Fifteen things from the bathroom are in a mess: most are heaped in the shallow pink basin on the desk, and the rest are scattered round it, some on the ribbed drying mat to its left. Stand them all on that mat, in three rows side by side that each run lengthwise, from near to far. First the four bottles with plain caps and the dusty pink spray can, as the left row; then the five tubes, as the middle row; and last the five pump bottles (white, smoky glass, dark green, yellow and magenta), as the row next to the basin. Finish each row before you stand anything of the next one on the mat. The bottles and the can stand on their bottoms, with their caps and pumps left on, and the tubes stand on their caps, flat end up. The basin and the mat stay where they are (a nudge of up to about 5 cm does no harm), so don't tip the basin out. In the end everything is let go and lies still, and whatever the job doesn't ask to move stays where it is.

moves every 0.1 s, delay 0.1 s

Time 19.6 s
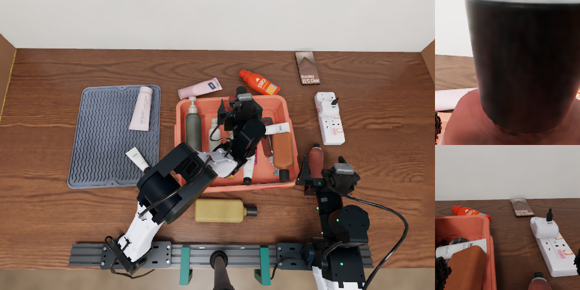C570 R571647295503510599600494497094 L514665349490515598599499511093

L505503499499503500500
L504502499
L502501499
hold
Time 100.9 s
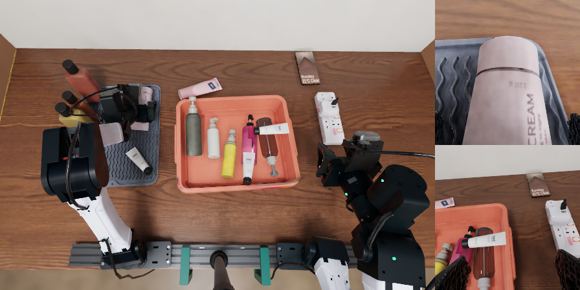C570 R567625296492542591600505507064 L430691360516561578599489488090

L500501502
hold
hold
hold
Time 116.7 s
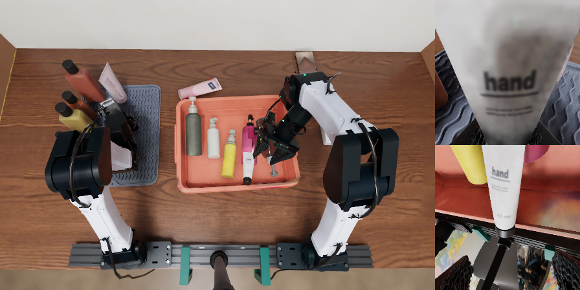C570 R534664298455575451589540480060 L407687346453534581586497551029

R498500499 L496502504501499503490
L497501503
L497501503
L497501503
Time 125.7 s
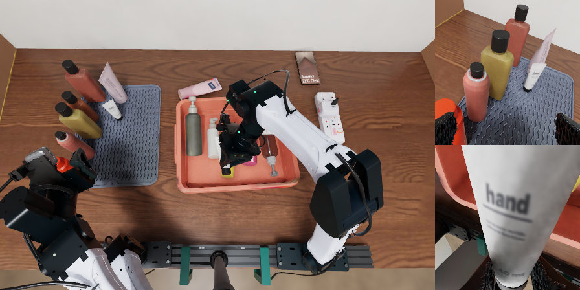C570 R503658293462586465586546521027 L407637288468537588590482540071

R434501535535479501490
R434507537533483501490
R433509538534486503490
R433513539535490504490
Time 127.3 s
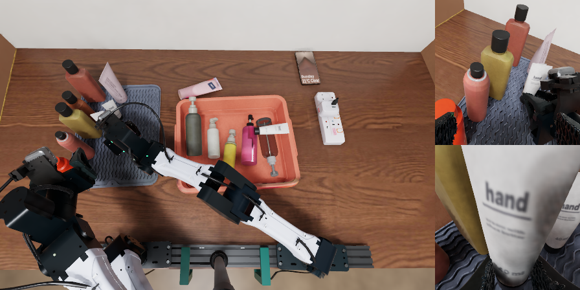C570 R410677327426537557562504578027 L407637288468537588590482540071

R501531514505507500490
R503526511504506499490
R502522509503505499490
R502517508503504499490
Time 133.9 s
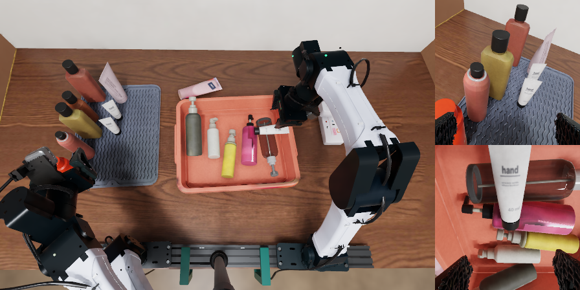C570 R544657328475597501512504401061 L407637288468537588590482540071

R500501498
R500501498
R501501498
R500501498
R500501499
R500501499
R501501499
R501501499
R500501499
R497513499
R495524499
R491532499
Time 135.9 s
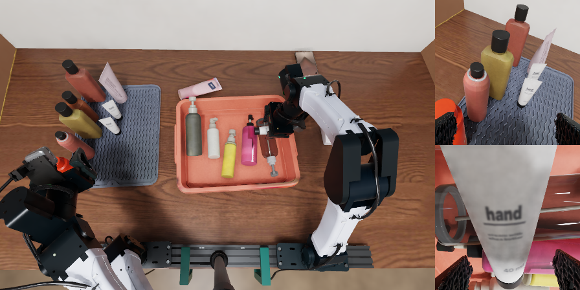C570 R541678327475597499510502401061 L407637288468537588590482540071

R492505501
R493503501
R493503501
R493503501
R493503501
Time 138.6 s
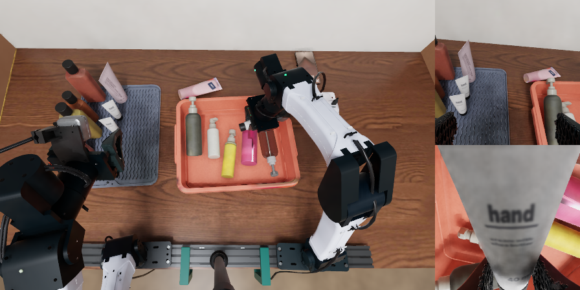C570 R522663325474596508538518410029 L439610294505540592599490499071

R446475496535463491490
R445475497537464491490
R442476497538466491490
R440477497540467491490
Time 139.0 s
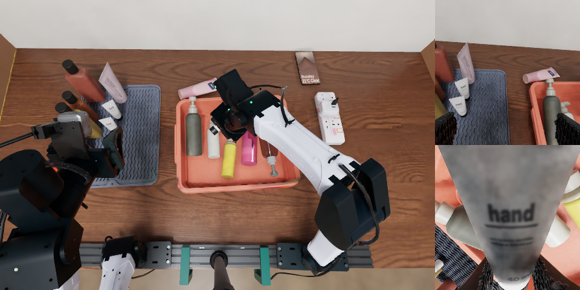C570 R499660322468590530570544444029 L440609294504540591600491499071

R437483497541470491490
R437487497542472491490
R437497499542477490490
R439512500540481487490
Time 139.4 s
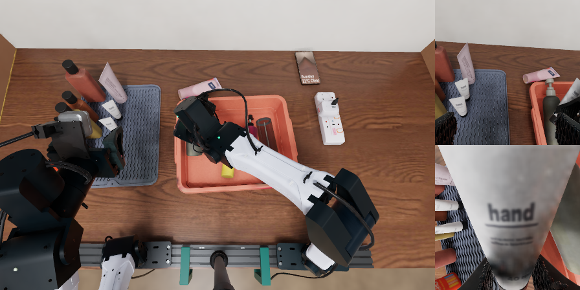C570 R471656319451570552580560494029 L440609295504541591600491499071

R441530500536486483490
R442535501535490481490
R439527503535493482490
R433512507536495484490
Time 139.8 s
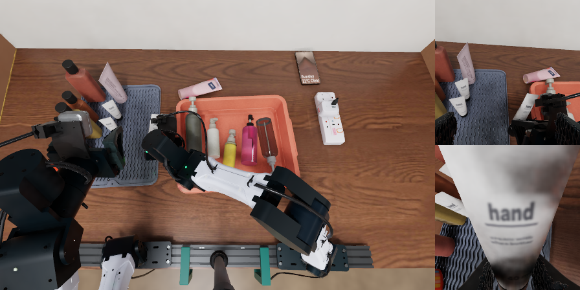C570 R448668315445554563582547531029 L440609295504541591600491499071

R430501509534498483490
R431500509533500481490
R442501509528502482490
R454505509524504482490
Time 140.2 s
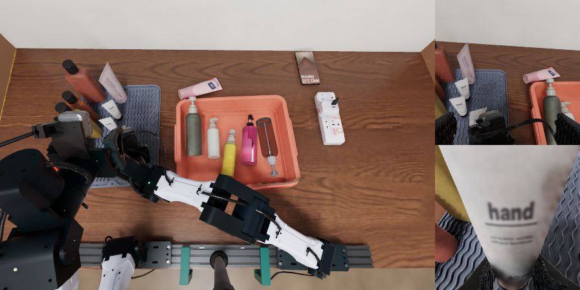C570 R422677312446542572584523550028 L440609295504541591600491499071

R473506511519505487490
R485505512515506492490
R496507512510506496490
R500509511507505498490
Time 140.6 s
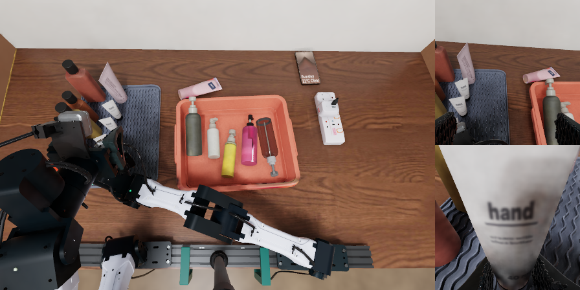C570 R411684312450538578585504552028 L440609295504541591600491499071

R501505509505504500490
R500500508505503501490
R501499508504503500490
R501499507504503500490
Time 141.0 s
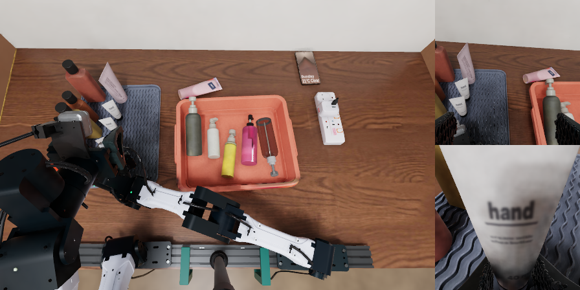C570 R411688313452536580586502551028 L440609295504541591600491499071

R501499507503503500490
R502499507503503500490
R502499507503502499490
R502499507503502499490
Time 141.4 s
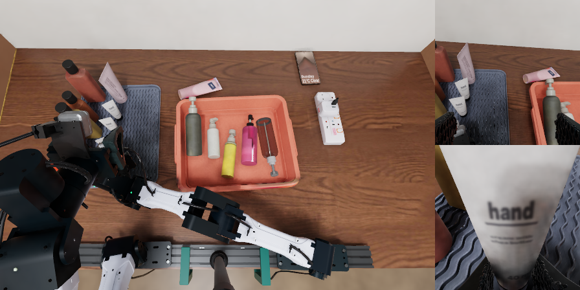C570 R410688313452535580586502551028 L440609295504541591600491499071

R502499507502502499490
R502499506
R502499504
R502499502
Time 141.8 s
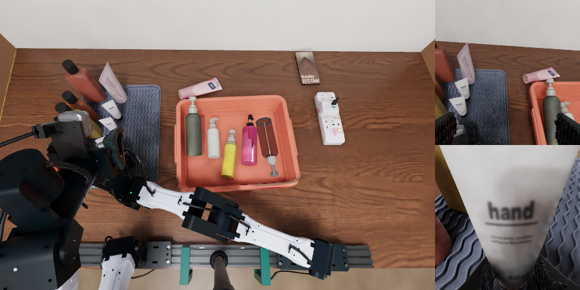C570 R410688313453534581587500550028 L440609295504541591600491499071

R501499501
hold
R501499501500501500540
R501499501500501500540
R500499500500500501532
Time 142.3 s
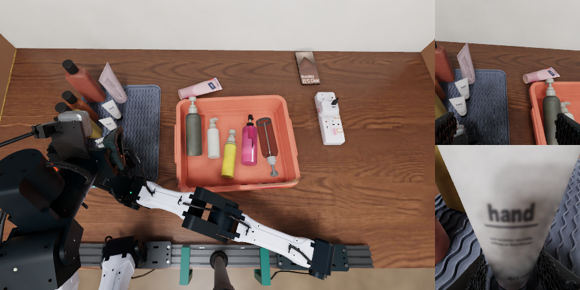C570 R410688313454534582587500550052 L440609295504541591600491499071

R499498500500500501505
R499498500
R499498500
R499498500
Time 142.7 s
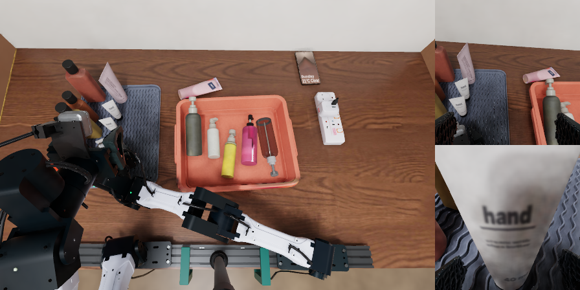C570 R411688313454534582587499549070 L440609295504541591600491499071

R499498500
R503495491
R508492483
R518488471
R519469460
R522452463498499505500
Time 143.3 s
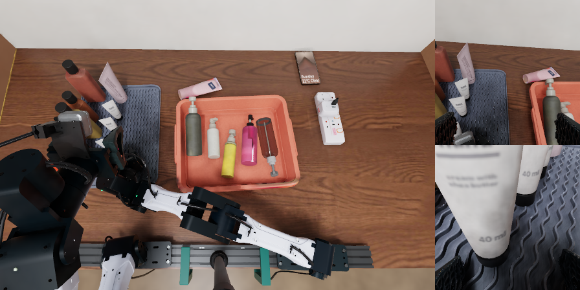C570 R416693310456536582588497548070 L440609295504541591600491499071

R525446474496499510500
R540438497490502515500
R551435512486503518500
R560434522482504522487
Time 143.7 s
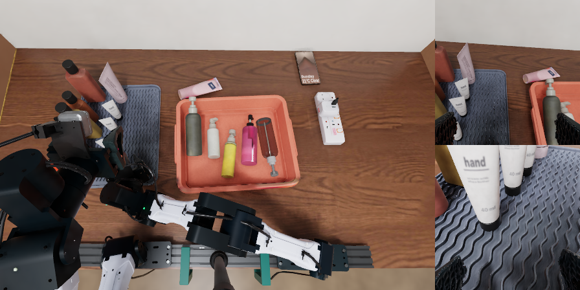C570 R426683302454539580587502549070 L440609295504541591600491499071

R564437526480505524487
R565444521478505525493
R565451515478505526500
R566456512477506527500 L502508509497504503490
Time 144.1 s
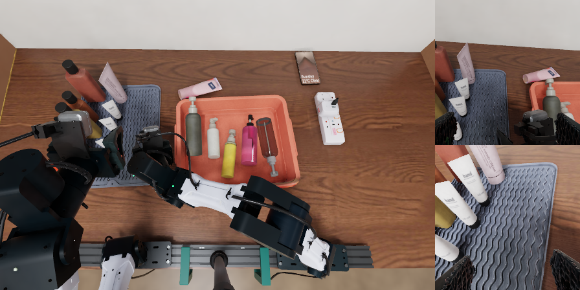C570 R449665313454544577589527537058 L440609295504541591600491499071

R567459511477507527500 L503515518494508506490
R568461512477509528500 L506529535489515510494
R568463511478511529500 L511536545487522514500
R567464511478512530500 L515542553487528515500
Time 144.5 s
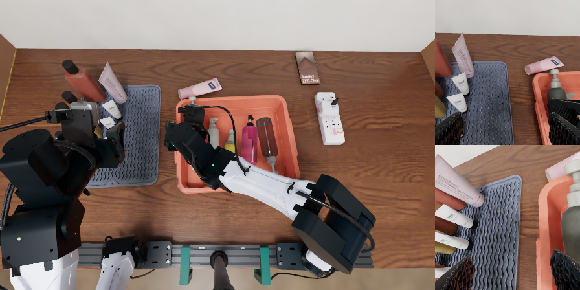C570 R473653322454549574583553517058 L439616302508551586600495494062

R566465510478513530500 L517543554488532515500
R563464509479513530500 L517541555490534513500
R561464507480513529500 L518538555492536511500
R548468503483511526500 L518537557494537508500
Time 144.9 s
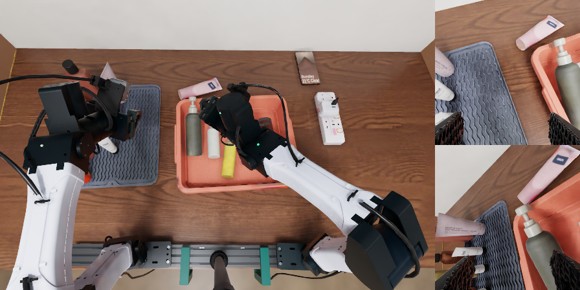C570 R497643330456553573567573487058 L442635322522570568595502468062

R535469502487508524500 L519539556494537506500
R514471498494503518500 L520541554495537503500
R502474495498500513500 L521542554497536500500
R496478491500497509500 L522543553499534498500
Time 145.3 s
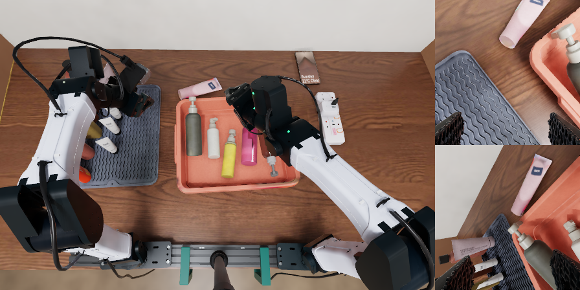C570 R510639334456556570551580468058 L445651342537580547579499439062

R497481492501497506500 L524544551500533496500
R498481493502498505500 L525543546502530495500
R499481493502498505500 L524541544503527493500
R500483495502499504500 L520529532504521493500
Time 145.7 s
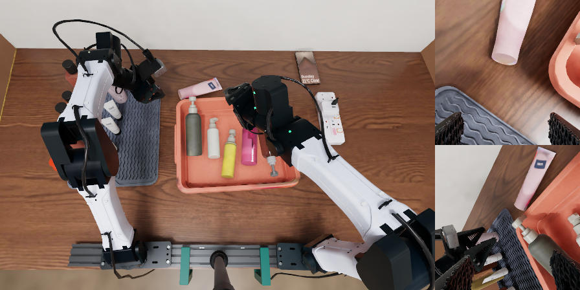C570 R509638333453555569549581468058 L450668360550582528558492419062

R500490497 L516520524505516494500
R500497499 L512506511504510495500
L509499506504507495500
L508498501503505495500
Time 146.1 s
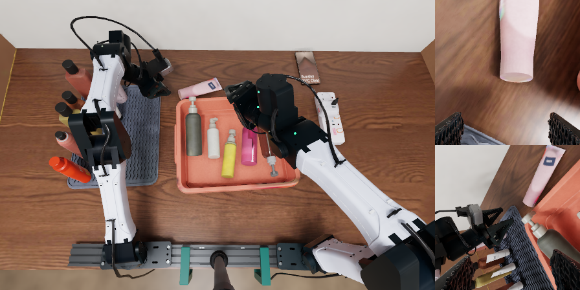C570 R509634332451553570546583470058 L453675368555580523547493412062

L506500500502504495500
L506503497500503496500
L506503497500503496500
L505504497499502497500
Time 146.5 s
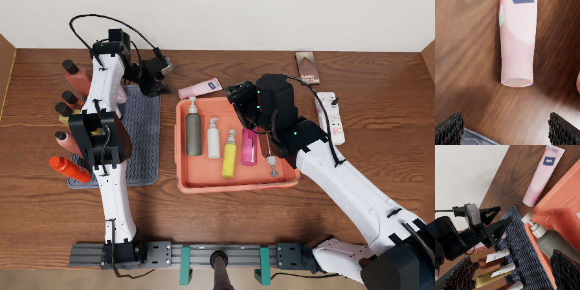C570 R509634332451553570546583470058 L454674368557579523545494411062

L503504497499502497500
L502505498
L501505498
L499503499
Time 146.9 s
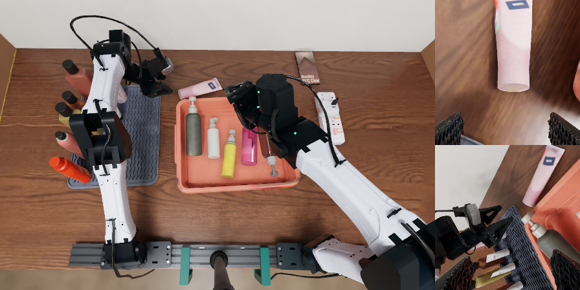C570 R509634332451553569546583470058 L455674368559577522543493410062

hold
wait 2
L506509502
L513518504
L520527503
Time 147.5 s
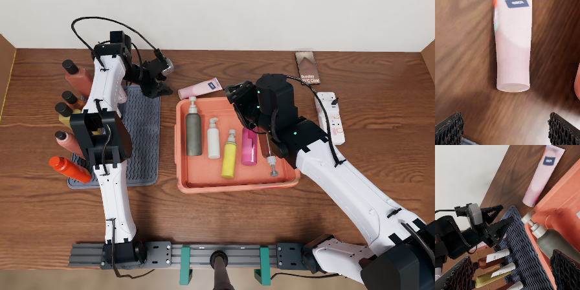C570 R509634332451553569546583470058 L455676368560577522542494410062

L525528502497499500500
L524529503496498500500
L521530504496497501500
L516528504496497501500
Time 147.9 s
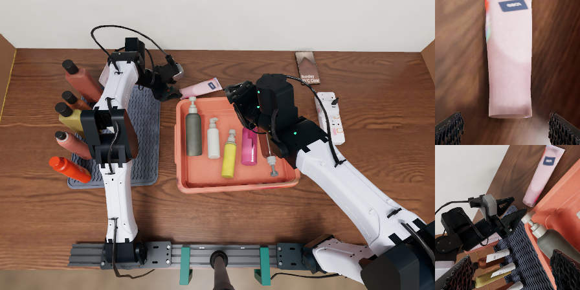C570 R509634332451553569546583470058 L463684370561576522540495409062

L512524503496497501500
L507517503498497502500
L504511504499497502500
L502506502499497502500
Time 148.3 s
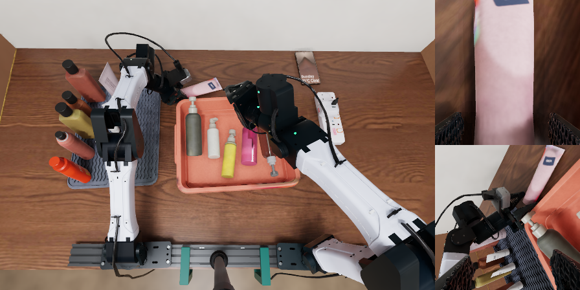C570 R509634332451553569546583470058 L468691371561576520540492409062

L500505501499497502500
L499506501499497502500
L499505500498497502500
L499503501499498502500
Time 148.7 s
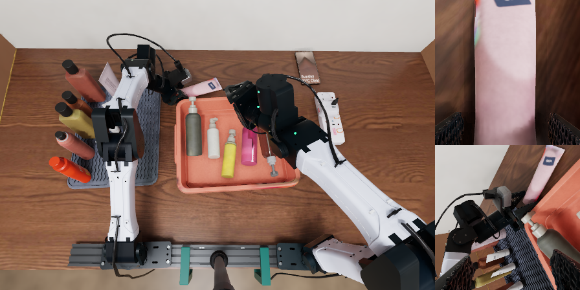C570 R509634332451553569546583470058 L468691371561576521541492409062

L499502501499498502500
L499502501
L500502501
hold
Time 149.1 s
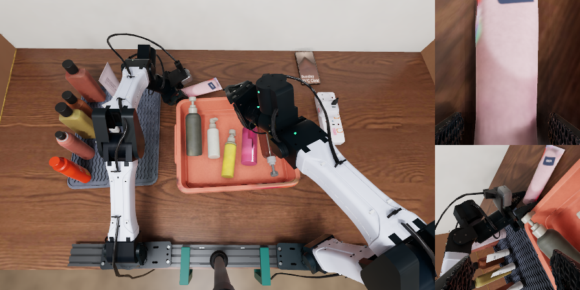C570 R509634332451553569546583470058 L468692371560577521542492410062

hold
hold
hold
L500500500500500500460
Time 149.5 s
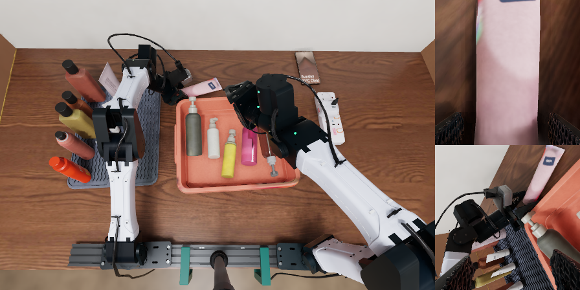C570 R509634332451553569546583470058 L468692371559578521543492410062

L500500500500500500460
L500500500500500500460
L500500500500500500460
L500500500500500500460
